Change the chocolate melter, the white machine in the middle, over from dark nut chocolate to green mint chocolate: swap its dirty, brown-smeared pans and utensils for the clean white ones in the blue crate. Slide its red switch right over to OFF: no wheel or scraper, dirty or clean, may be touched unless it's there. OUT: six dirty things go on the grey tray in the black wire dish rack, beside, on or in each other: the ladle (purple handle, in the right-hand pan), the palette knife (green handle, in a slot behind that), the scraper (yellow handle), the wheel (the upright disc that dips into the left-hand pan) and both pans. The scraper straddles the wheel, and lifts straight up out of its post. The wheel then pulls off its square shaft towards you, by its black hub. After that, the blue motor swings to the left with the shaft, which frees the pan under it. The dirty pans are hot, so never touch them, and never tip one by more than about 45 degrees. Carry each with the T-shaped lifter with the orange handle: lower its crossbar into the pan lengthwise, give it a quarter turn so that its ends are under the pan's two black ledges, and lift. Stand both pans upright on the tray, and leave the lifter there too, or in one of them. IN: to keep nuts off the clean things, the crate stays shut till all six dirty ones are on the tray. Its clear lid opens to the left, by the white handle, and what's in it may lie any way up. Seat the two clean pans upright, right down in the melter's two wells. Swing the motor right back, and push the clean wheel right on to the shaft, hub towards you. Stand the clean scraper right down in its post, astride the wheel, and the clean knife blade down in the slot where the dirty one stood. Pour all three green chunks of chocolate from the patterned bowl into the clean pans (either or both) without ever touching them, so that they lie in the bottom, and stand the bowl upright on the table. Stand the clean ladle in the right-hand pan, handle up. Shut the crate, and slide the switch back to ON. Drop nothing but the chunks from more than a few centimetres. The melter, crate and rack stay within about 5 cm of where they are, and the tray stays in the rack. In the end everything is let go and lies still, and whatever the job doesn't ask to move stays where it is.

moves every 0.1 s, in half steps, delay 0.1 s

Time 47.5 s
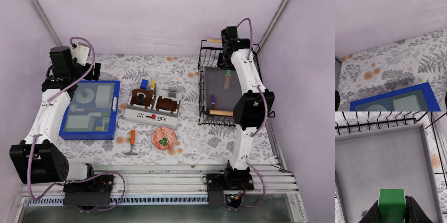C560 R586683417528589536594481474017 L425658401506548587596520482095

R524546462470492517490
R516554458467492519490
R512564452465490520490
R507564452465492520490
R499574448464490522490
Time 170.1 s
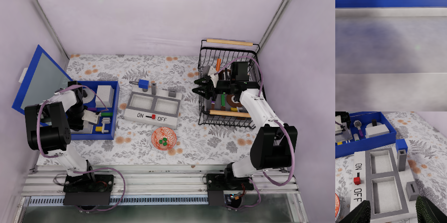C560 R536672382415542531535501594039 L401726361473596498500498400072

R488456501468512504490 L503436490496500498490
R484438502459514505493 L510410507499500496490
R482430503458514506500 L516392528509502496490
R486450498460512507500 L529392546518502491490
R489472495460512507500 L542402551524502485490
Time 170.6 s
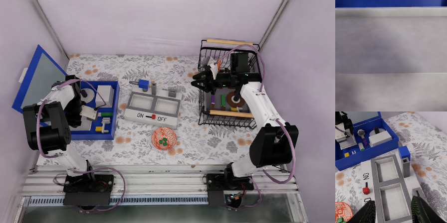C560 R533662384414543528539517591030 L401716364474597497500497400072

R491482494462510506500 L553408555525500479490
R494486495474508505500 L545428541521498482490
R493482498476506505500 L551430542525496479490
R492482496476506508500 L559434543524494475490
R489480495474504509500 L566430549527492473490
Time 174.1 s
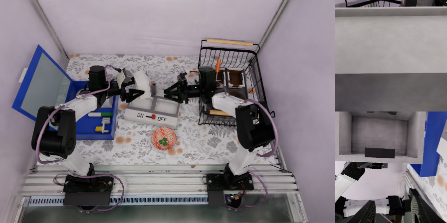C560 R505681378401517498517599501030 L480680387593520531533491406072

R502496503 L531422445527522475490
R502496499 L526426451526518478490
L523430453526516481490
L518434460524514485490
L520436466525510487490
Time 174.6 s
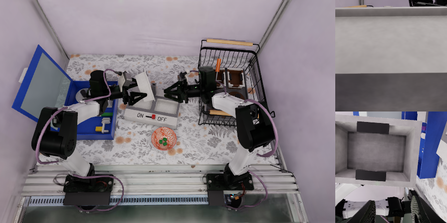C560 R505681378401517499517599502030 L484678383596511526527491404072

L522438466525508487490
L526442468527504485490
L521444472525502487490
L515446479522500489490
L507448485521500492490
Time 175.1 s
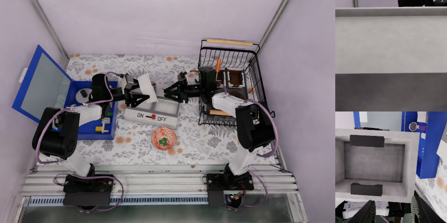C560 R505680378401517499517599502030 L487676380597506525525494403072

L505450486520500493490
L505454486518502494490
L504454485517502493490
L504458485515502494490
L503466488512502496490
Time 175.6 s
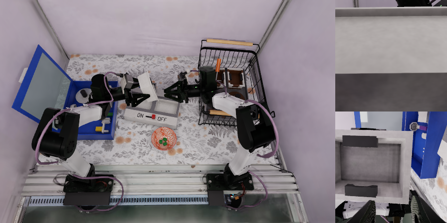C560 R505680378401517499516599503030 L487672379597503525525498403072

L502480493508500497490
hold
L500506503
L500510503
L500510503
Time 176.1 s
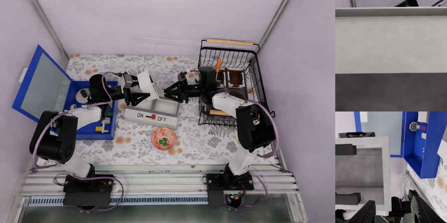C560 R505680378401517499516599503030 L487669378597500525525502403072

L500510503
L500510503
L500510503
L500510503
L500508503
L500508503
L500508503
L501506502
L501504502
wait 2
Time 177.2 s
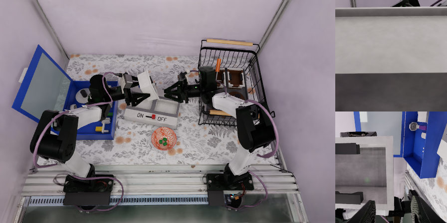C560 R505681378401517499517599502030 L487670378597500525525501403071

R480500503502500499500
R464500502
R455500503504502499500
R455500506
R459500512
R466504518
R468508521
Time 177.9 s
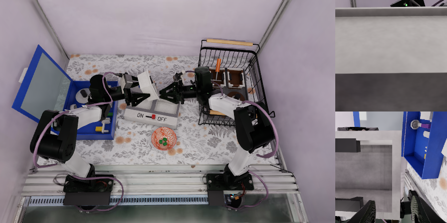C560 R500680376402517498517598504030 L487670378597501525525501403071

R469510518
R469506518
R469502518
R467502516500502500500
R471500519
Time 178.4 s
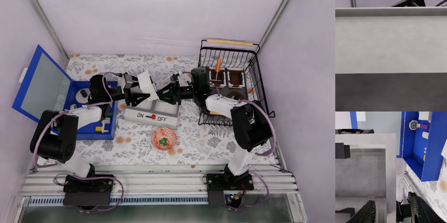C560 R496682376402518498518598503030 L487670378597501525525501403071

R477496519
R483494520
R484496519
R486496518
R486496518
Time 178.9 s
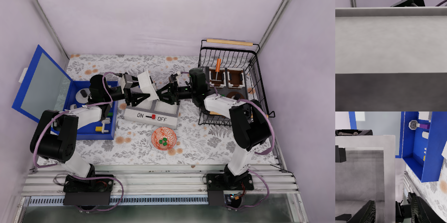C560 R495682376402518498518598503030 L487670378597501525525501403071

R486496515
R492496509
R495496504
hold
hold
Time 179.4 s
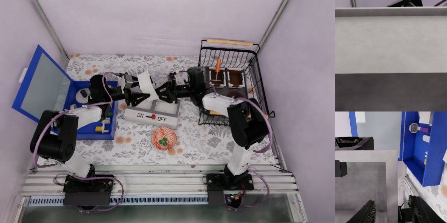C560 R494682378402518500518598503030 L487670378597501525525501403071

hold
R500500500501500502470
R500500500500500500470
R500502500500500500484
R500500497500498500493
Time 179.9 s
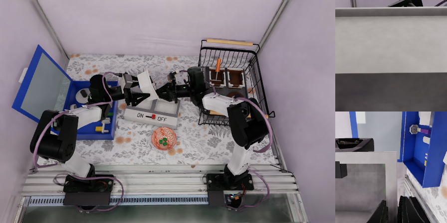C560 R493682378402518500518598503008 L487670378597500525525501403071

R500500497500498500493
R500500497500498500493
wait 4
L500500500501500502520
L500500500501500502520
L500500500500500500517
hold
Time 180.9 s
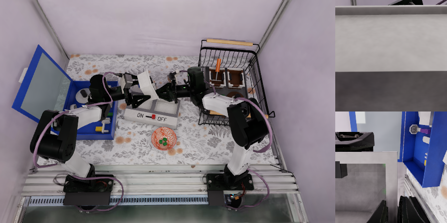C560 R494682378402518500518598503008 L487670378597501525525500403090

hold
hold
L471498491501502502500
L443498483
L440498479
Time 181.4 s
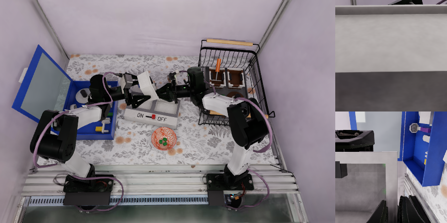C560 R494682378402518499518598503008 L486670378597501525525500403090

L430500479497500500500
L435504476493500500500
L438516506481490501500
L443522534470480502500
L464518529473484500500
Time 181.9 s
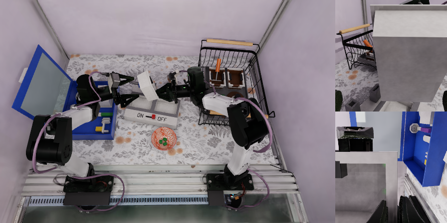C560 R493682378402518499518598503008 L473671380595503531532496405090

L468516548470478502500
L464518566468470504500
L467518559471472504500
L461530566466468505500
L457544566460466507500
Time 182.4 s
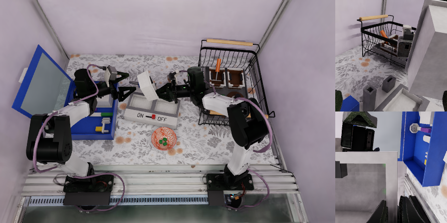C560 R493682378402518499518598503008 L468673390589512544545482413090

R502492526495506486493 L450550574457460509500
R504482549489512471493 L444552576455458513500
R496468562490516463493 L443558567453456514500
R493472562491520457493 L441562561452458516500
R496504542487522452493 L438568551451458518500
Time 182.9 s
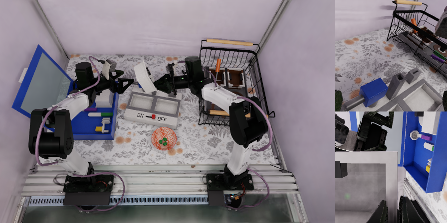C560 R491671387404526503526596505008 L462680402577528557563469429090

R499530528484522447493 L433570544451458521500
R501548512483520446493 L432570535452460523500
R504546505484518445493 L432568525452462526500
R508544501488516447493 L430570517452464526500
R513542498490516445493 L429568508451464528500
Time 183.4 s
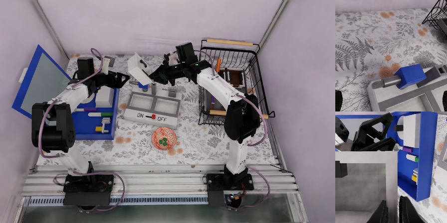C560 R488671391414550510550587497008 L453690410559553561581464454090

R517544493491514447493 L426568497453466530500
R520548490493514446493 L425566488454468532500
R525548487493512446493 L424560481455470533500
R528550484494512445493 L424558474453472534500
R530548483494512445493 L424552467454474536500
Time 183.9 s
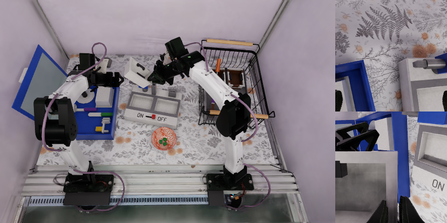C560 R488675390430571512570571492008 L442699410536576553593471478090

R531548482497510445493 L424550461453476537500
R534548482497510445493 L424546454454478539500
R537548483500510446493 L424542451452480540500
R538548484501512444493 L431544454457484536500
R538548487503512443493 L438546459460486534500
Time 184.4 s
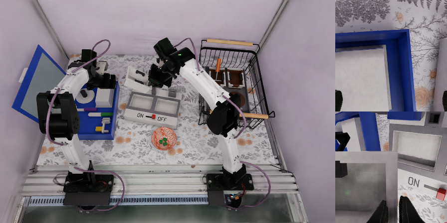C560 R489681387454588514588547490008 L430707405510593534599491495090

R534548492506512444493 L454538467471490524500
R534548495507514445493 L469524475480494517500
R533556498510518446493 L481510484490496510500
R531558502511522447493 L487500489495498506500
R516568508514526452493 L491498494
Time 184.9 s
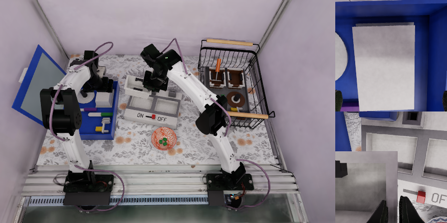C560 R489689386476595518596526490008 L427711402502597526600499498090

R502574513516526458493 L494498495
R507560512514524468493 L495498496
R517536513509520476493
R525508514510516483493
R529504523512516489493
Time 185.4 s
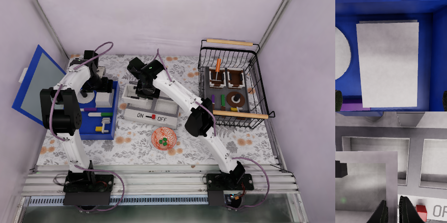C560 R485700386490597523598513485008 L426711401501597524600500498090

R531522525510514490493
R529538523508512491493
R529526523511512495493
R521496525514510499493
R517466527518510504493
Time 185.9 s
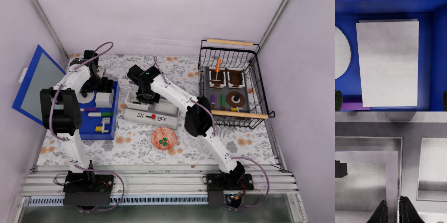C560 R487712386496598520598507484008 L426711401501597524600500498090

R519462526517510503493
R527472520513510498493
R529480516512510496493
R529484513511510495493
R531486512511510495493
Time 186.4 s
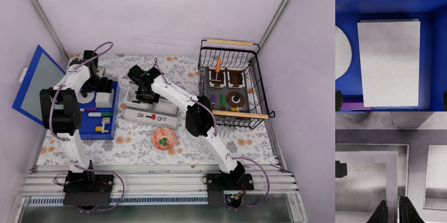C560 R486713387494597522598510484008 L426711401501597524600500498090

R529480513511508495493
R531480512511508495493
R531478512508510494493
R533478511508510494493
R533478511508510494493
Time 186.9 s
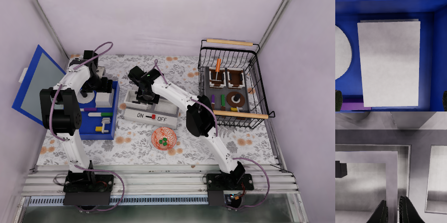C560 R485714387493597523598511484008 L426711401501597524600500498090

R533478511508510494493
R530478510507508492493
R522480509506506495493
R511482505505504496493
R504488499
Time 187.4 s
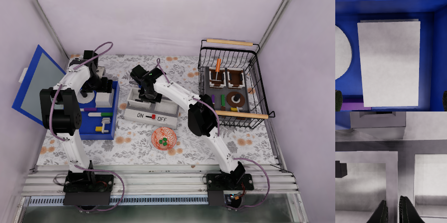C560 R490712390497596527598509480008 L426711401501597524600500498090

R502492496
R496498495
R496500495
R493498498
R493498498
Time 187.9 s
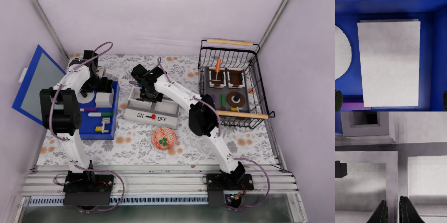C560 R491711390498596526598508479008 L426711401501597524600500498090

R494498499
R493498500
R493498500
R493498500
R494500499
R496504498
R498504497
R499504498
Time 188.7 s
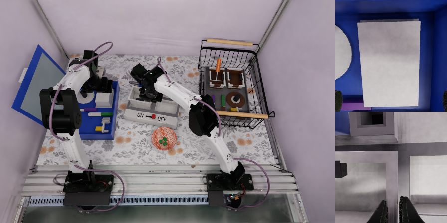C560 R490710389497596527598508480008 L426711401501597524600500498090

R499504498
R498508494
R496512491497498500493
R496514488
R497514490
R500514493
R501510494
R500508497
R500508497
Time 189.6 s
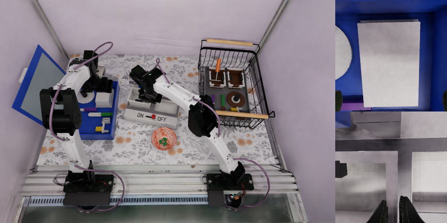C560 R490712388498597526598507481008 L426711401501597524600500498090

hold
hold
hold
R501496502
R501496502
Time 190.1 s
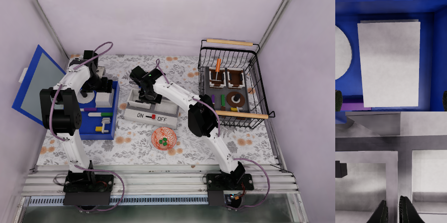C560 R489713388498597526598508481008 L426711401501597524600500498090

R503496500
R503496500
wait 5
R502502506
R503504510
R503504510
R500502510
R498508507
R498514507499500498493
R498520507
R499526508498500497493
R497534510
R495542511500500500493
R494546512
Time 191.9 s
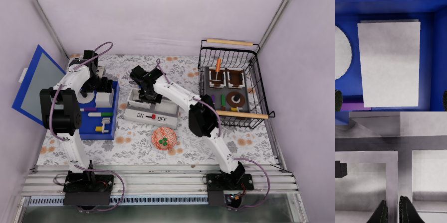C560 R489712388497596527598509481008 L426711401501597524600500498090

R499552508
R500544507
R501542504
R502538503
R502532503
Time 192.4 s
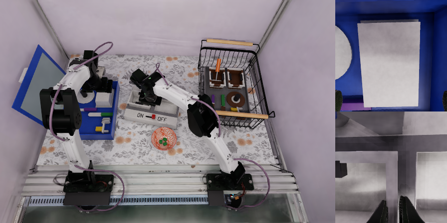C560 R489718388497596526598508480008 L426711401501597524600500498090

R501522504
R501514504
R501510504
R502510503
R502510503
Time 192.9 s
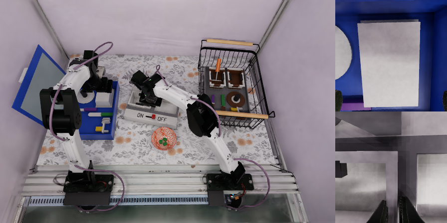C560 R489720389497596527598509480008 L426711401501597524600500498090

R502510503
R502510503
R501508502
R501508502
R501508502
R501508502
R500508500
R500508500
R500508500
R500508500
R500508500
R500508500
R500508500 L496524508502498499500
R500508500 L492542513502496499500
R500506500 L491548514
R500506500 L492556506
R500506500 L494554499
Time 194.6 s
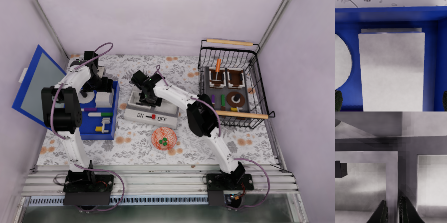C560 R489720389496596526598509480008 L425715404500597526600500499090

R500506500 L498550497
R502506499 L498546494
R502506499 L498536491
R502506499 L498532491
R502506499 L498530491
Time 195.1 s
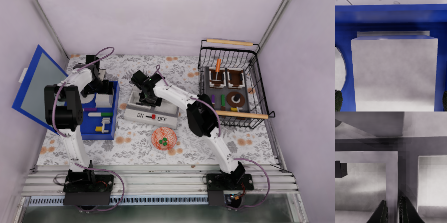C560 R489720389496596527598509481008 L425720405500596527600500499090

R502506499 L498534491
R502506499 L499538488494496499500
R502506499 L499538488494496499500
R502506499 L498530487494496499500
R502506499 L499524486494498499500
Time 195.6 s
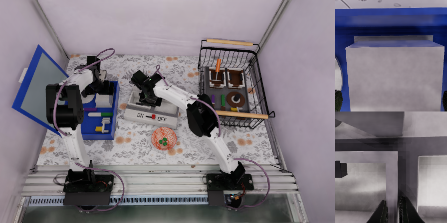C560 R489720389496596527598509481008 L424723407500596527600500499090

R502506499 L498518484494498499500
R502506499 L498518484494498499500
R502506499 L498518484494498499500
R502506499 L498518484494498499500
R502506499 L498516484494498499500
R502504499 L499512488
R502504499 L499504496
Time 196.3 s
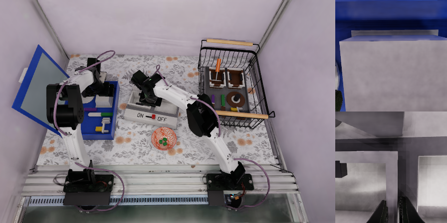C560 R489720389496596527598509481008 L424725405500597525600500500090

R502506499
R502506499
R502506499
R502506499
R502504499 L502500499500500500472
R502504499 L500500500500500500472
R502504499 L500500500500500500481
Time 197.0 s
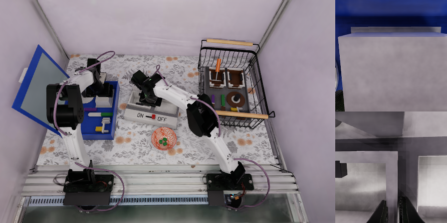C560 R489720389496596527598509481008 L424726405500597525600500501072

R502504499 L500500500500500500491
R502506499 L502500499500500500491
R502506499 L500500500500500500491
R502504499 L500500500
R502504499
R502504499
R502504499
R502504499
R502504499
R502504499
R502504499
R502504499
R502506499
R502504499
R502504499
R502504499
R502504499500500500516
R502504499500500500516
R502504499500500500514
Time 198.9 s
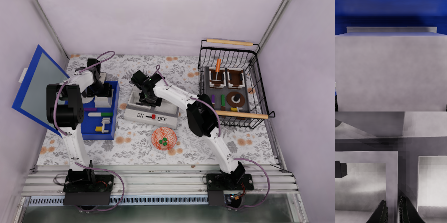C560 R489721389496596527598509481021 L424726405500597525600500501072

R505498496
R505498496
R505498496
R505498496
R505498496
R510470493498500497500
R515440487495500494500
R496416491500496503500
R476394498506492515500
R468396501510492520500
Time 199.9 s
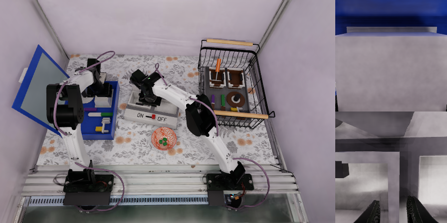C560 R488717390496597526598509481022 L424726405500597525600500501072

R455394503513488528500
R438380511517484537500
R431376514521484542500
R412360525526480553500
R413364524526482553500
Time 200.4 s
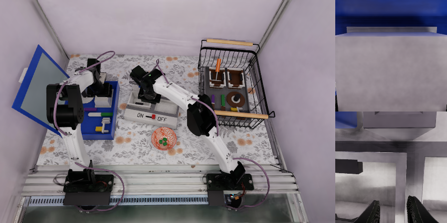C560 R487715390493597524598511484022 L424726405500597525600500501072

R413364524528484551500
R413364524530486550500
R413364524531486549500
R413364524531488549500
R415364526531488549500
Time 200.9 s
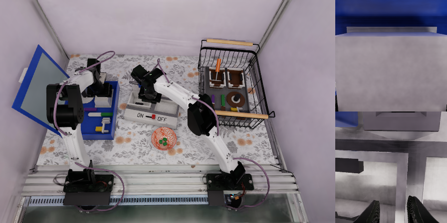C560 R487715390492597523598512485023 L424726405500597525600500501072

R415366526531488549500
R416370524530488547500
R402368535531484556500
R416404532526488545500
R439442532520488535500
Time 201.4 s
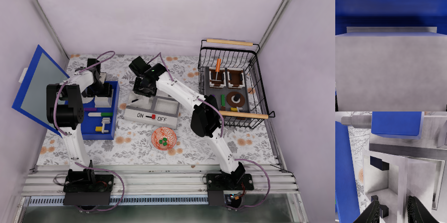C560 R471694393461585535591542498023 L424726405500597525600500501072

R469476535512490523500
R478484544514490522500
R478482551516490525500
R480486554517488527500
R486494555517488527500
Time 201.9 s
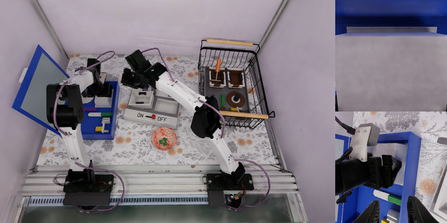C560 R456682396435567537575563518023 L424726405500597525600500501072

R494500559518488524500
R497498560519488526500
R500496557522488526500 L501470494497500500490
R500506554522488526500 L502440489496500501490
R512524546512496513500 L502438489
